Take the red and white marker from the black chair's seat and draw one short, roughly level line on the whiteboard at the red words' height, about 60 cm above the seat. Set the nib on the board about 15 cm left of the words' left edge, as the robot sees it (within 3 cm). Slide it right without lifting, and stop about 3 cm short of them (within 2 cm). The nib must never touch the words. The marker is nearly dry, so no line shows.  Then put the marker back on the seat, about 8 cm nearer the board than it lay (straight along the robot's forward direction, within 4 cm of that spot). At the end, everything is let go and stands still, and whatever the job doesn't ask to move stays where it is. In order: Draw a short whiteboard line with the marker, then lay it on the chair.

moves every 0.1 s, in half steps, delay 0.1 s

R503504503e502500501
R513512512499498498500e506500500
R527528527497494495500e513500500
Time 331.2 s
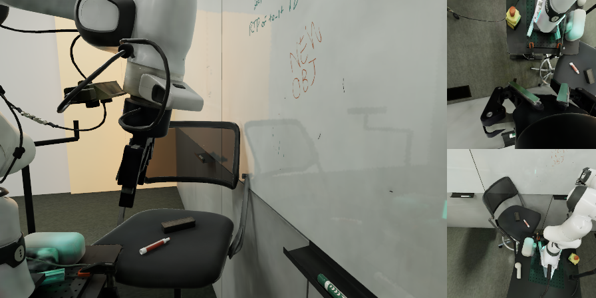C510 R461543372475596508491489599089e367448401

R546546548496490493500e521500500
R560566571495486490500e531500501
R570582593494484486500e539500502
R572594612495482484500e544502505
R570604632495480482500e548502508
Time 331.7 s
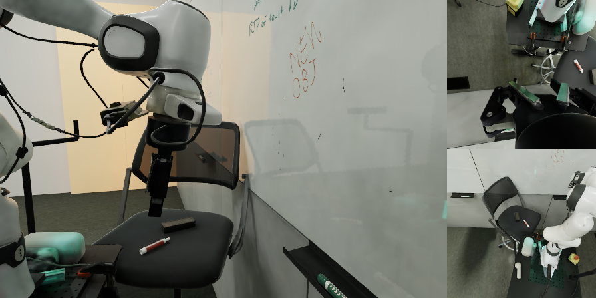C510 R472554384481598502480494598089e372448401

R565610650498480480500e552504514
R554614665499478477500e554504521
R540616677501476475500e554506529
R522616687504474474500e554508535
R504614694506474475500e552510541
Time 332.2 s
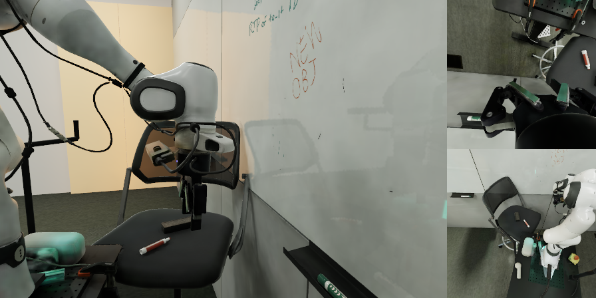C510 R482573412494600499465499594089e381449405

R482610695508474475500e549512546
R462604691510474476500e545512551
R444596684511474476500e539514556
R426586672513474477500e532516560
R413576660515474477500e524516564
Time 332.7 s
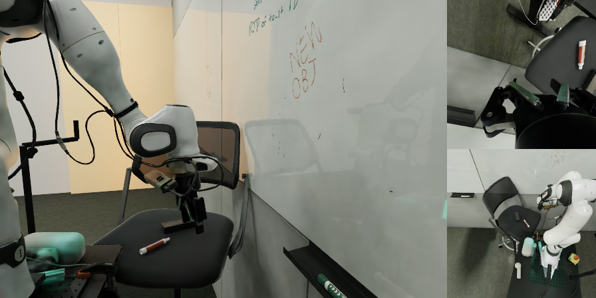C510 R476595454512599505445502584089e391452416

R402566644517476478500e517516566
R397556625517478480500e511516566
R395546604515480484500e506516562
R401536585515480486500e501516557
R407528570514482488500e499514550
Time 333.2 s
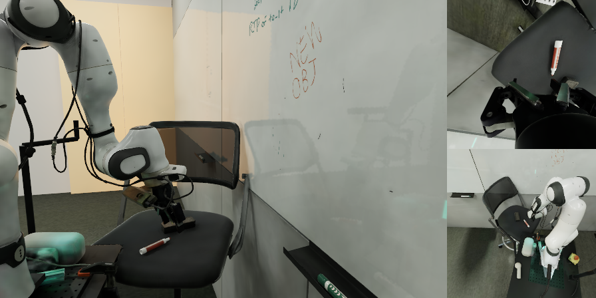C510 R456606480522596518432502573089e394455428

R417520554514486490500e497514543
R429514541511488493500e495512536
R443510529510492495500e494508527
R463504518507496496500e494506519
R481500507e497502510
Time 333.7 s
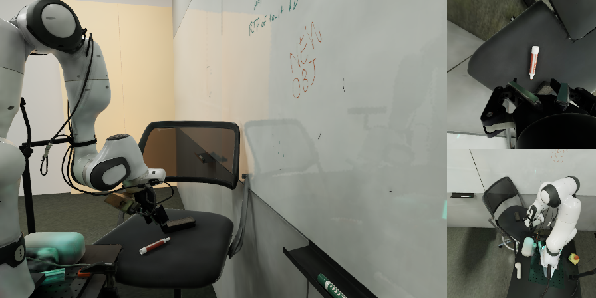C510 R442609489524593527426500567089e393457435

R494498500
hold
hold
hold
hold
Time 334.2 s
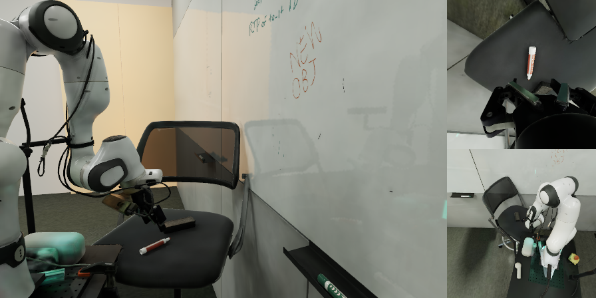C510 R442609489525593528426500567089e393458436

R496498499
R496500501
hold
hold
hold
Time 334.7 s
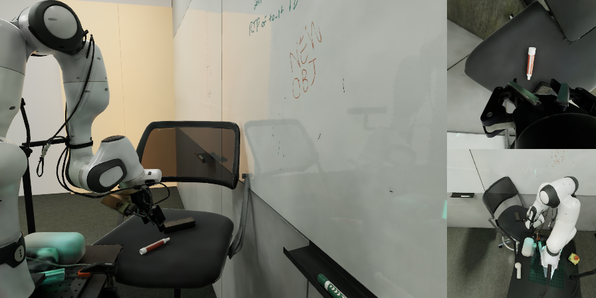C510 R441609489525593528426500567089e393458436

hold
hold
R501522498500500500460
R501542498500498500460
R501552498500500500460
R505558497498500499464
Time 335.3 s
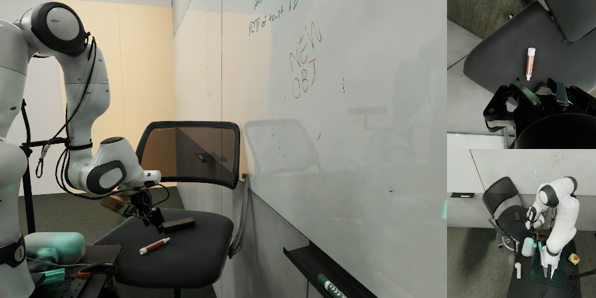C510 R441612488525592529426500567066e395459438

R508556500498500499474
R511550505500500500484
R512542508500500500494
R510536509
R510532509
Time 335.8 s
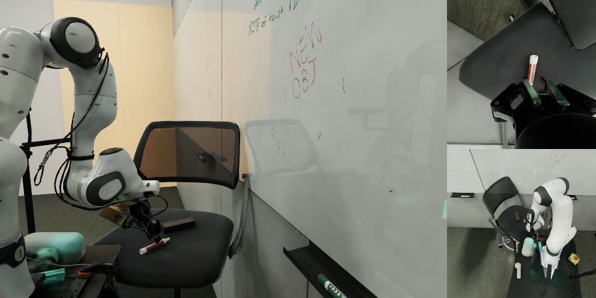C510 R440619487526593528426501567040e399465446

R510528509
R508528509
R508526509
R506520508
R506516508
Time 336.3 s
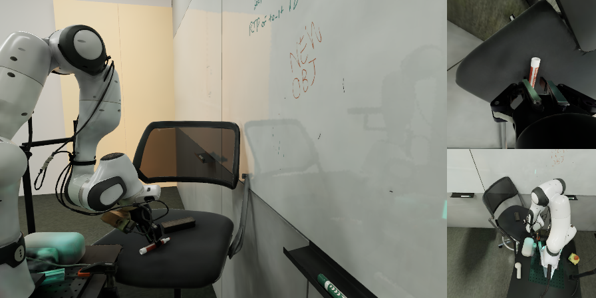C510 R441623487526593528425501567040e401468449

R506512508
R506508508
R506508508
R506506508
R505506506
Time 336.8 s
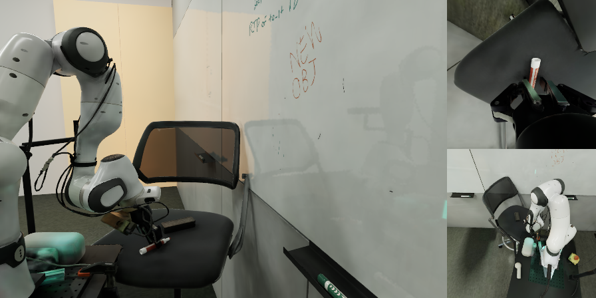C510 R441624488526592528426501567040e402469449

R503506503
R502504501
hold
hold
hold
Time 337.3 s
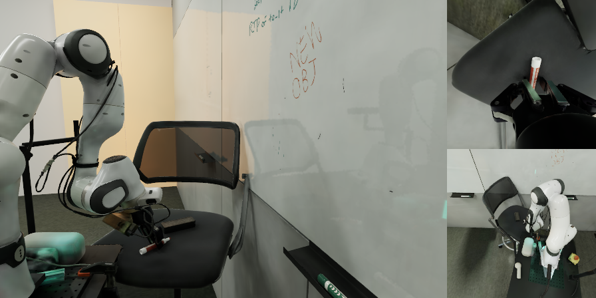C510 R442625488525593528426500567040e404470450

hold
R500498500500500500460
R500498500500500500460
R500498500500500500463
R500498500500500500473
R501498498500500500482
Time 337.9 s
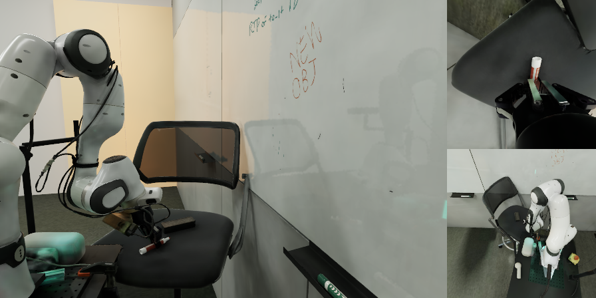C510 R442624488525593528426500567018e403469449

R501498498500500500482
R501498498500500500482
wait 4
R498486499
R498474499
R498446499
R495422496
R509402505499502504490
R523388513499506504490
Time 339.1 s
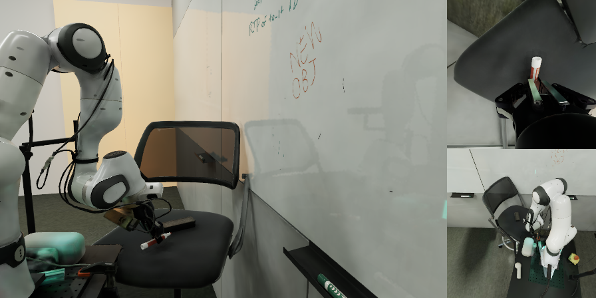C510 R443618490526592529426499567018e400465444

R550384528499510504490
R569388540499514504490
R586392547499516504490
R592398553498516506490
R591398551498516508490
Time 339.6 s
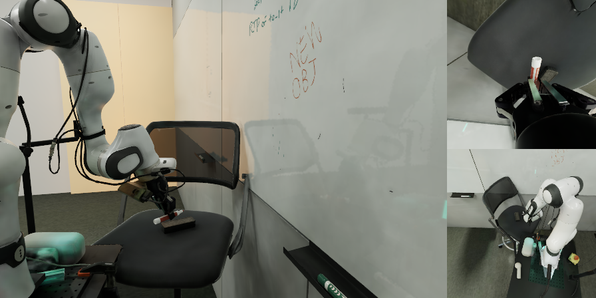C510 R455599496527592528430499571018e392455431

R588398548498516508490
R584392538498518508490
R580388533500518508490
R573382527500518508490
R567378520499518510490
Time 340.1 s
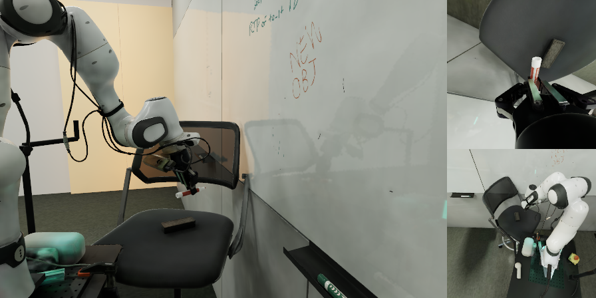C510 R474579502527593525436498577018e388453424

R562374515497518510490
R560370510498518508490
R555368504498518508490
R555368498498518506490
R552368495498518506490
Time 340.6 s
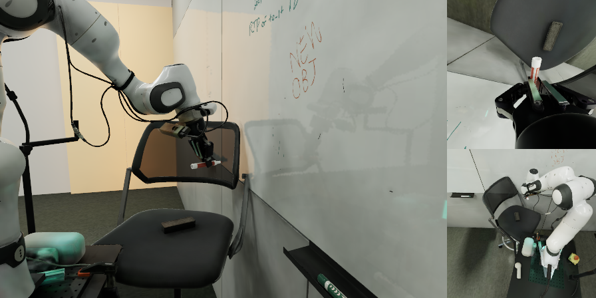C510 R489551503527594522444497583018e386451418

R549368492498518506490
R546368493498518506490
R544368493499518504490
R542368492499518502490
R542368494499518502490
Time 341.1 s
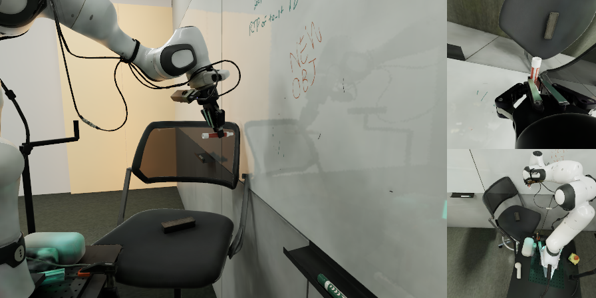C510 R499525499529594520453496588018e385450415

R540366493499518502490
R541366496499520502490
R544366501498520499490
R547370504496522499490
R548384513494522498490
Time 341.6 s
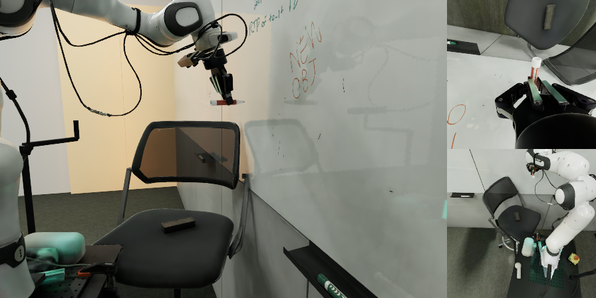C510 R506497494532593518462496592018e386451416

R549396519494520498490
R544418526494518498490
R541434531494516498490
R532456533494514500490
R526472531494510500490
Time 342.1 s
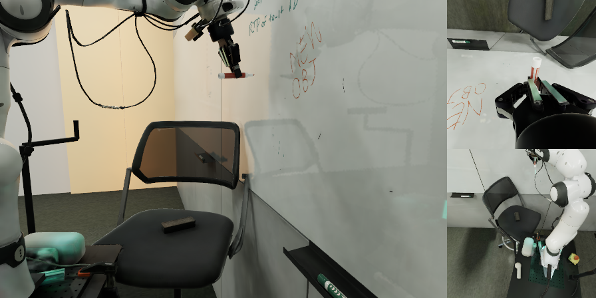C510 R513480493536592513470498595018e391453421

R518488531496508501490
R510498528498506501490
R503504524
R499506523
R495506522
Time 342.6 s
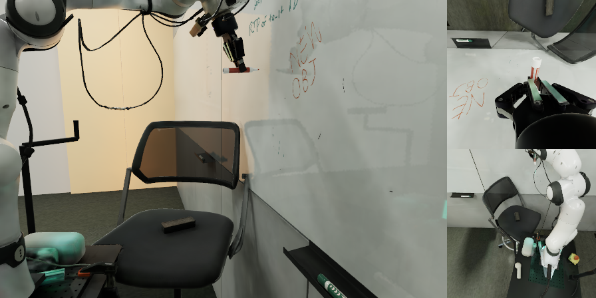C510 R516477494537592511473500596018e395455426

R495506522
R495506522
R496506520
R496502513
R496500505
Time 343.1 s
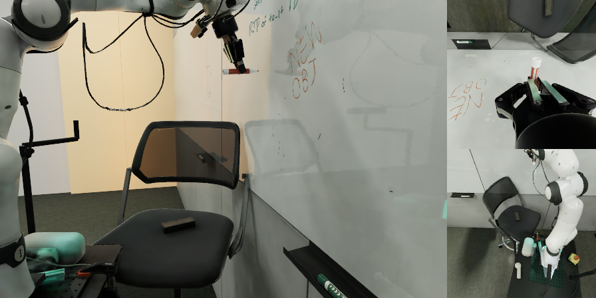C510 R516478497537593509475500597018e396456428

hold
R497498497
hold
R496500501
R496502501
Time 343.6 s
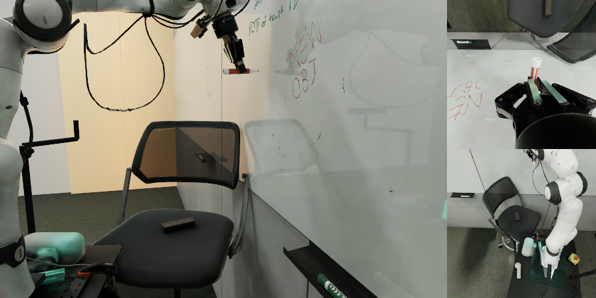C510 R516478497537593509475500597018e397456428

R496502501
R496500501
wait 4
R514502496
R528502496
R541502496
R551502499
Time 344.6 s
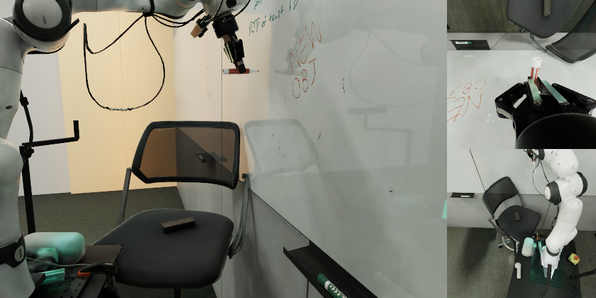C510 R516477496536593511475499597018e398457429

R554502500
R554502502
R549502496
R545500491
R536500484
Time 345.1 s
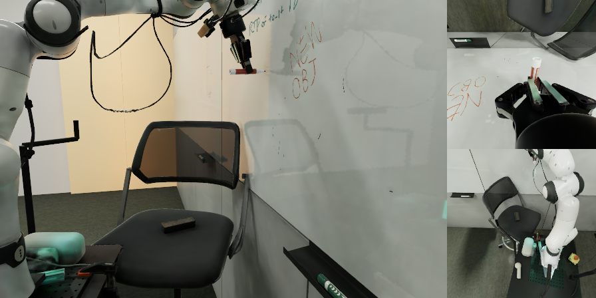C510 R522478495536593511475498597018e401459431

R529498480
R524500476
R522500475
R523500473
R524500470
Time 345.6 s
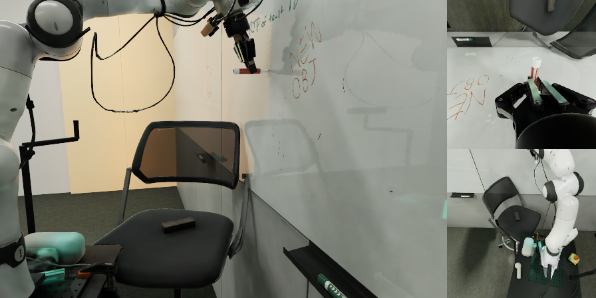C510 R524478492535593510475499597018e403460431

R525500466
R525500466
R525500466
R525502466
R525504466
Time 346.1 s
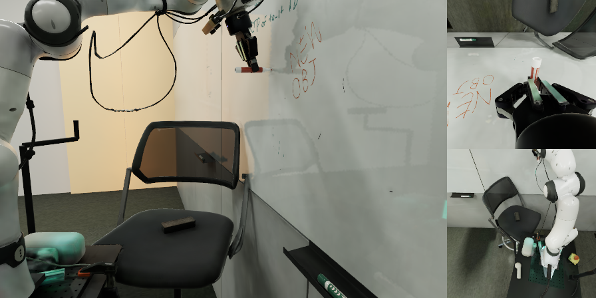C510 R526477487535593509475500597018e403459430

R525504466
R525504468
R525504468
R524504470
R524504470
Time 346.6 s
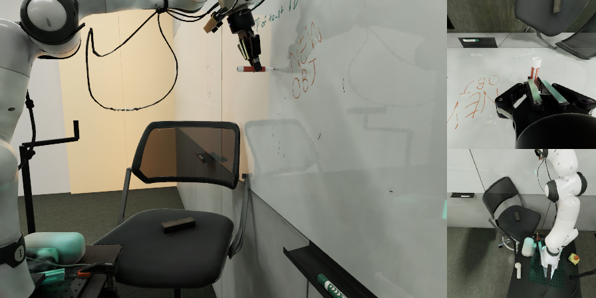C510 R527477481535593509475500597018e403459428

R524502470
R524502470
R524502470
R524504470
R524504470
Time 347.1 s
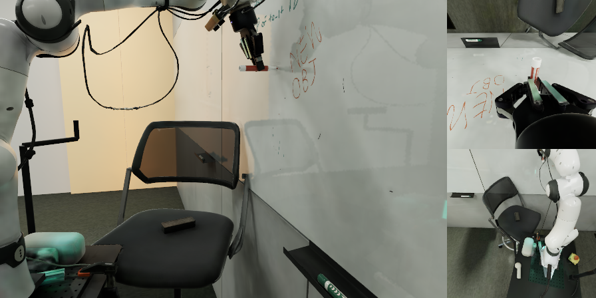C510 R528477476534593509475500597018e402458426

R524504470
R524502470
R524502470
R523502472
R523502473
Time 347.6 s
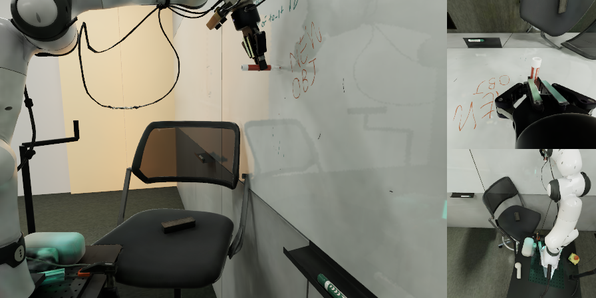C510 R530477471534593509475500597018e402458425

R521504479
R521504479
R521504479
R521502479
R519502485
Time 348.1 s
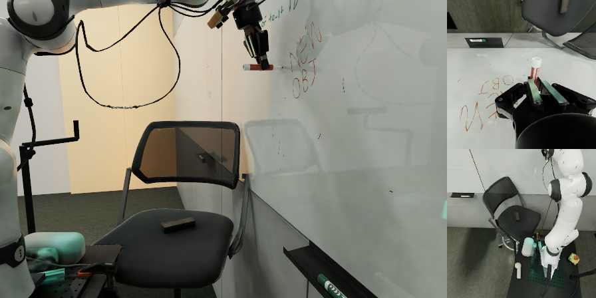C510 R531478468534593509475500597018e402457424

R520502489
R519502493
R518502495
R518502495
R518502495
R518502497
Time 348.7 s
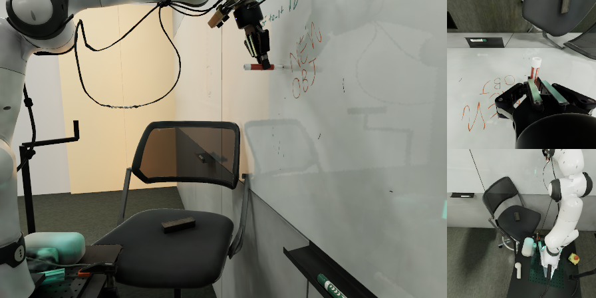C510 R531478467534593509475499597018e402457423

R518502497
R517502499
R517500499
R517500499
R517500499
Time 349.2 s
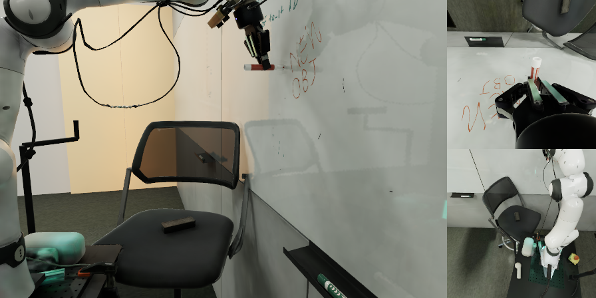C510 R531478467535593510474499597018e401456422

R517500499
R515500498
R515500498
R515500498
R499502496499498498490
R485502493498496499490
R457514489499494504490
R430526489498492506490
R415546497496490507490
R408562507495488509490
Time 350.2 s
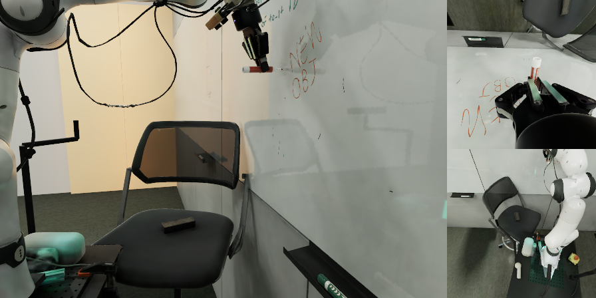C510 R528481465534593512471498596018e397454419

R406576513493488508490
R426562511494492506490
R437566514493492504490
R447572517493494504490
R449582522493494504490
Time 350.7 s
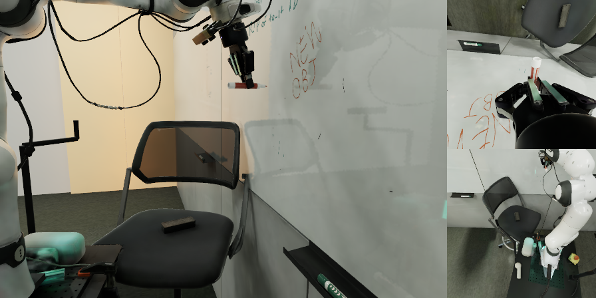C510 R518493469530595513464499593018e389451414

R457564516493496502490
R461566517493496502490
R461566519492498500490
R459576523492496500490
R465560519492498500490
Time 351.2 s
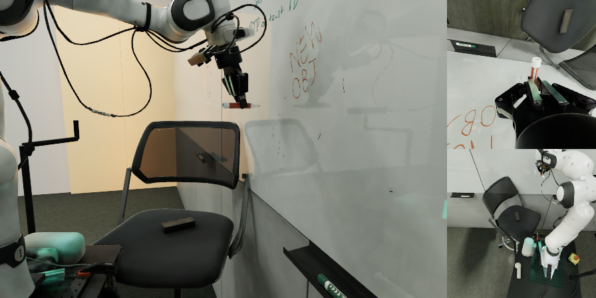C510 R514507473529595512460501592018e387450413

R464562520492498500490
R465564519492498500490
R464574522492498500490
R468556517492498500490
R467560519492498500490
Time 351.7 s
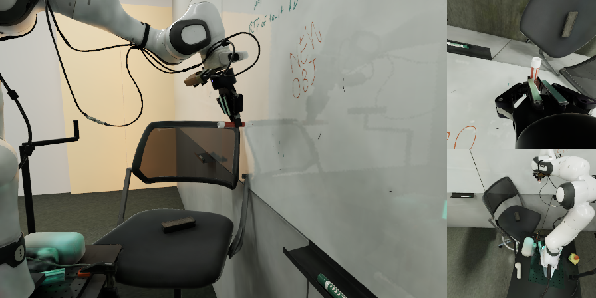C510 R510522478529595510456504590018e386450413

R467564519492498498490
R466574523492496498490
R471558518492498498490
R469560518492498498490
R469564520492498498490
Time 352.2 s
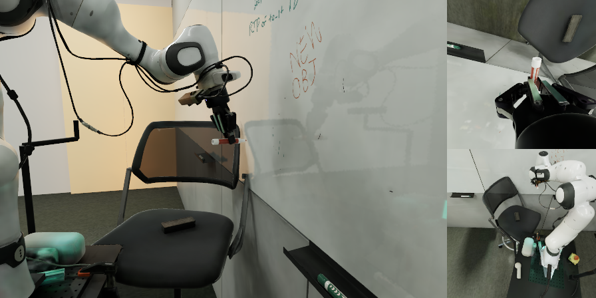C510 R505535482530595509453507588018e386450414

R466576521490496497490
R471562518492498500490
R469564518492498500490
R468566517492496498490
R461574517492494498490
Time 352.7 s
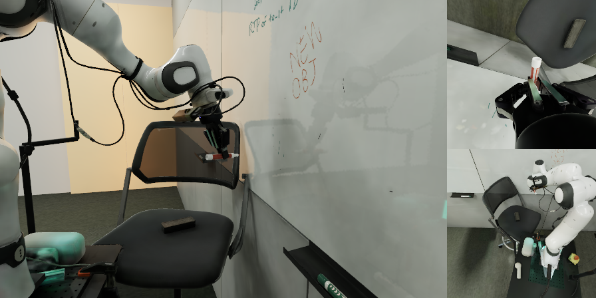C510 R500548485531595508449509586018e387451416

R466560515494496498490
R464562514494496500490
R462562514494496498490
R455572516494494498490
R462558514496496499490
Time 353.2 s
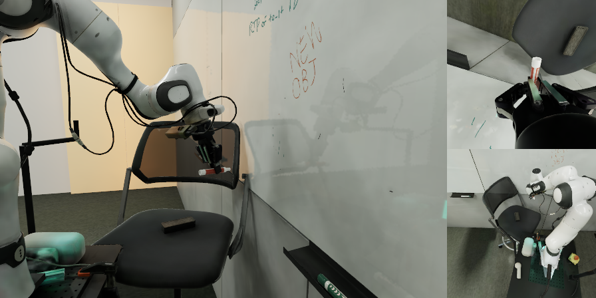C510 R493561487531595508445511583018e387451418

R459560511496496501490
R457562510496496501490
R451570510496494501490
R462556509496496499490
R458560508498494499490
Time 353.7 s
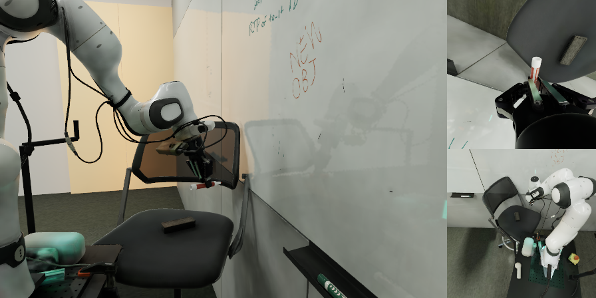C510 R485574489530595510441511580018e389452420

R456562507498494499490
R450572508498492501490
R458558506498494501490
R458560506499494502490
R458564506499492502490
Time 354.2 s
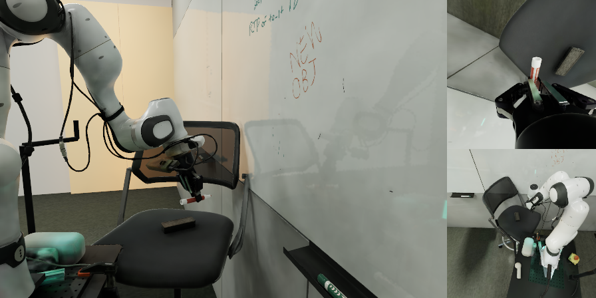C510 R477585489530595513436509577018e391453423

R453574504499492502490
R463562505499494502490
R463566503501494502490
R465572504501492502490
R461582503503490503490
